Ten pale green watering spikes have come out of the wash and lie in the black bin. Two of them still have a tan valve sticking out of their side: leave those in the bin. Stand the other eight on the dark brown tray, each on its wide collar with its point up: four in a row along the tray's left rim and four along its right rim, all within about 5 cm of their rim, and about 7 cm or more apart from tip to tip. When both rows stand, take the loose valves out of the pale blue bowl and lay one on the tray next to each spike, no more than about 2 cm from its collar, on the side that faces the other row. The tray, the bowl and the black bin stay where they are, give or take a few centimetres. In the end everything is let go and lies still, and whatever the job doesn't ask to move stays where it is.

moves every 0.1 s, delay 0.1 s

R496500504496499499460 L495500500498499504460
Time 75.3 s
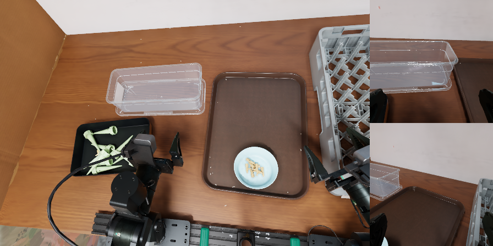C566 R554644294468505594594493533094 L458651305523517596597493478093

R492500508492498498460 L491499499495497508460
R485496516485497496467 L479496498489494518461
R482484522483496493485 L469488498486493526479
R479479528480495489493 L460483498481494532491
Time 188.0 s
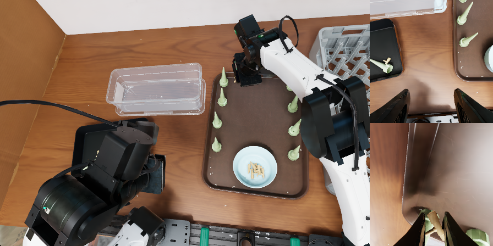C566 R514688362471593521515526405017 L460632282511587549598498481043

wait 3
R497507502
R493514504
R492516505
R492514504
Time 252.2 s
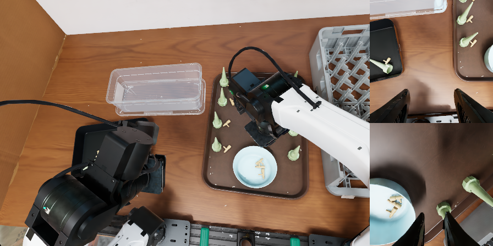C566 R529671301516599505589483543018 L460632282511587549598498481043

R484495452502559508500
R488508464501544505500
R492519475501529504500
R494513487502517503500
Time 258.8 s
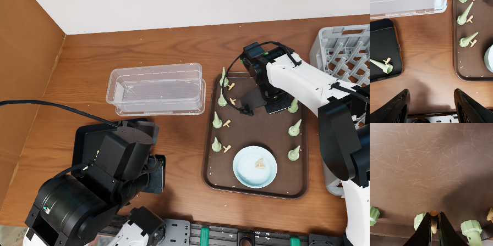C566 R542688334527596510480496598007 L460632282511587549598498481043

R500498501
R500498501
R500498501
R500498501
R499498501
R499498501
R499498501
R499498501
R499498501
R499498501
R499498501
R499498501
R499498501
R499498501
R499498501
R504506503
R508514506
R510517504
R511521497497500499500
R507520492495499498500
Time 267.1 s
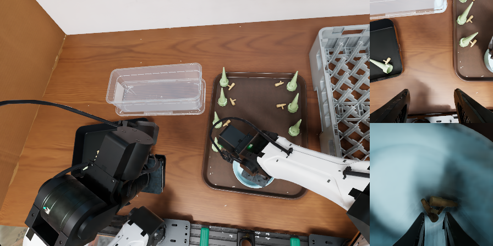C566 R525693288517598514549479585018 L460632282511587549598498481043

hold
hold
R500500500500500500488
R500500500500500500488
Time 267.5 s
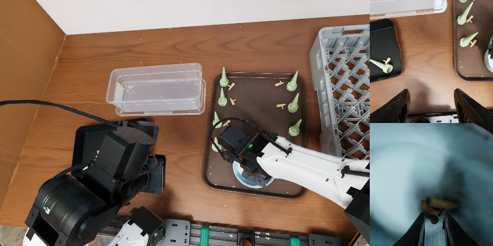C566 R525693288518598514548479585011 L460632282511587549598498481043

R500500500500500500495
hold
hold
hold
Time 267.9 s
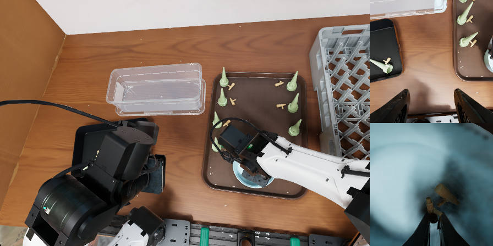C566 R525693288518598514548479585008 L460632282511587549598498481043

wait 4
R494491501501498502500
R487481502502497504500
R487461504500498502500
R487442508500500501500
R495435529499493498500
R508438545496485494500
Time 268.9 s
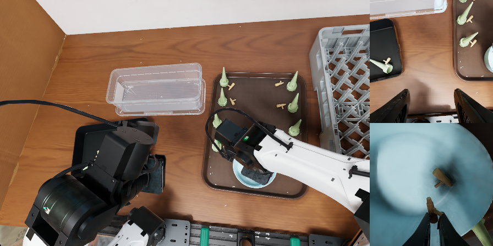C566 R524681288522597507546483587008 L460632282511587549598498481043

R522462560491477490500
R531488565486471486500
R535517558483469486500
R535531552483469488500
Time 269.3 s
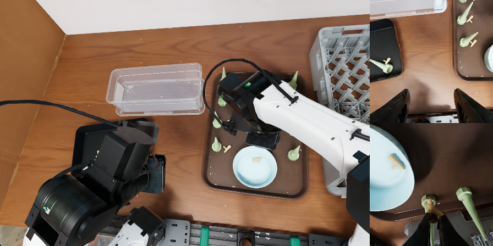C566 R533675307531595497528493596008 L460632282511587549598498481043

R529534533488477492500
R522531519494484496500
R511514509499490498500
R507504501499493497500
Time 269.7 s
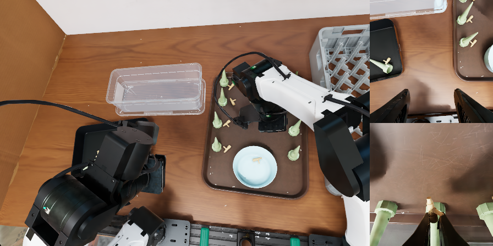C566 R541686315536593493512503599008 L460632282511587549598498481043

R505500500500496497500
R504499501500497498500
R503499501500498498500
R503498501
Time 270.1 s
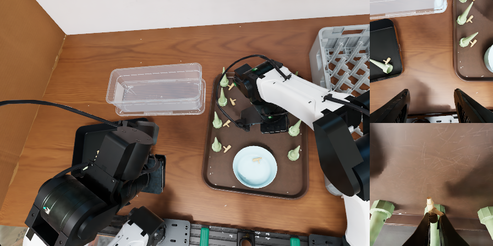C566 R542687314537593493509504600008 L460632282511587549598498481043

R502498502
R502499502
hold
hold
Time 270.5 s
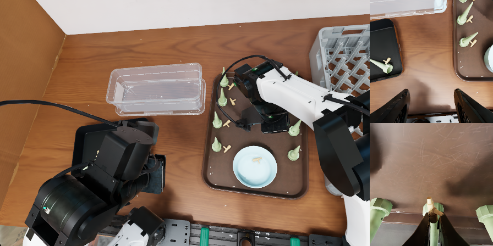C566 R542687314538592494508503600008 L460632282511587549598498481043

hold
hold
R502506501
R504514501
R506516499
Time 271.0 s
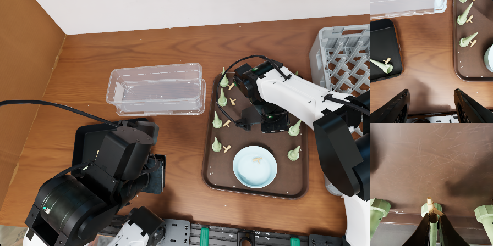C566 R542688316537593496508501600008 L460632282511587549598498481043

R508515496497500498500
R505510496497500498500
R503507497
R502505497
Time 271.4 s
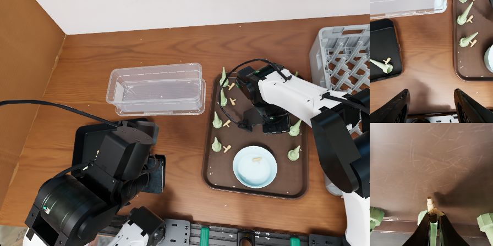C566 R544691315538592494508503600008 L460632282511587549598498481043

R502504497
R502504497499500500511
R502504497499500500511
R501502498499500500507
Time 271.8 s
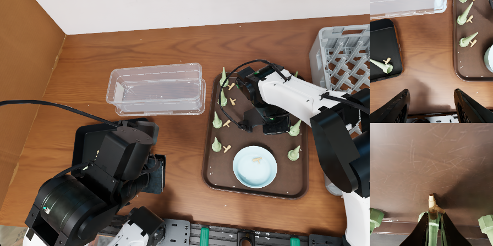C566 R544691315538592494508503600018 L460632282511587549598498481043

hold
hold
hold
R492491503501499501500
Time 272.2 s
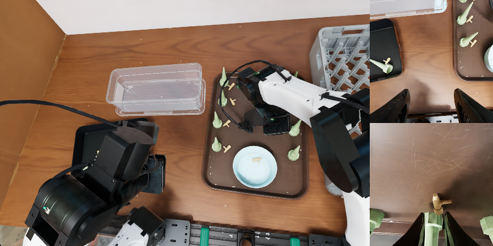C566 R544691315538592494508503600018 L460632282511587549598498481043

R484481507503498502500
R477463508502499502500
R471449508501500501500
R463449490506495508500
R459457472512490515500
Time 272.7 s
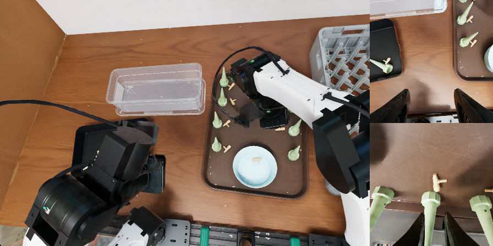C566 R539679316539592495505504600018 L460632282511587549598498481043

R459463449514485521500
R458464438515482526500
R459479434512479527500
R461495432509477526500
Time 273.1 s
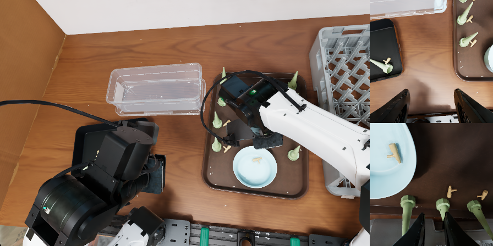C566 R526671300516597518487484598018 L460632282511587549598498481043

R474513453504484518500
R487522475500492511500
R494516491499497506500
R497506493498499504500
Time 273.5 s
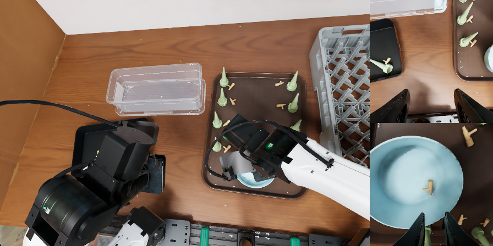C566 R520677290500597524477476594018 L460632282511587549598498481043

R496499495498499503500
R495497496499499503500
R495497497499499503500
R495497497499499503500
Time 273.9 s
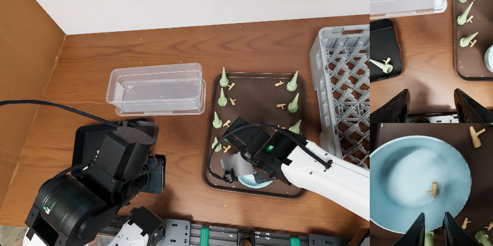C566 R520678289500597524477477595018 L460632282511587549598498481043

R496497497
R497496498
R498496499
R499496500
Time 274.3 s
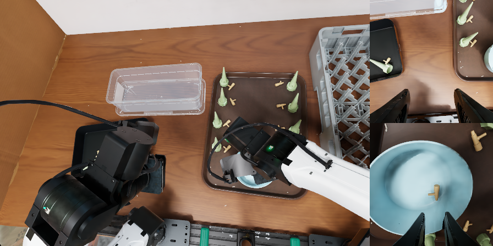C566 R519678288498597522477478595018 L460632282511587549598498481043

R499497501
R500498501
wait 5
R499511504
R498523507500501501500
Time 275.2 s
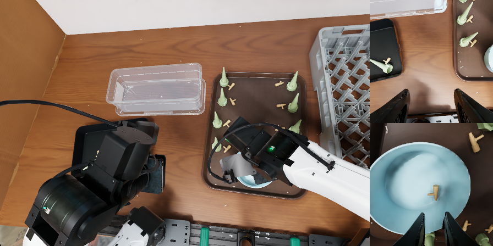C566 R518677289496597524477476594018 L460632282511587549598498481043

R500535507
R504545504496501497500
R506535501496500496500
R506521498496500497500
